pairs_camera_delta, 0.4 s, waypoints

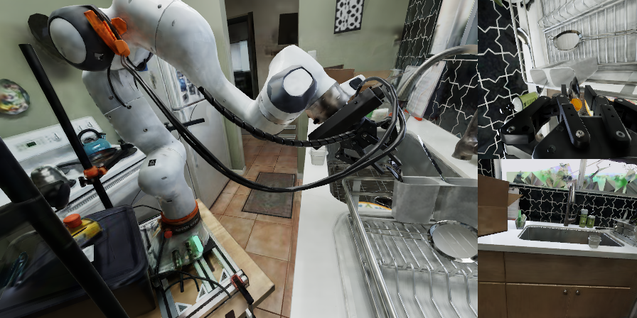R 335 13 429, 70 71 -2, -54 55 63, 33. Camera 410, -13 -89 -44

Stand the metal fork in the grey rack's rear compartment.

position x=+8 y=+0 z=-2 rotation rx=+0.7 ry=+1.4 rz=-0.1
